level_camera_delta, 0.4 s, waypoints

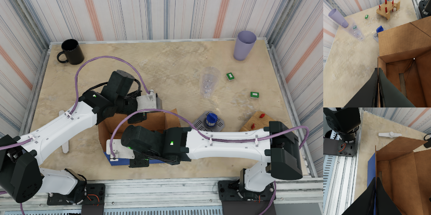R -124 752 269, -63 74 24, -2 -32 95, 3. L -37 747 415, 68 69 24, 7 26 -96, 3. Camera 936, -1 87 50, 100 1 0

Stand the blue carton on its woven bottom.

R498500495502501501497 L502505493479503499497
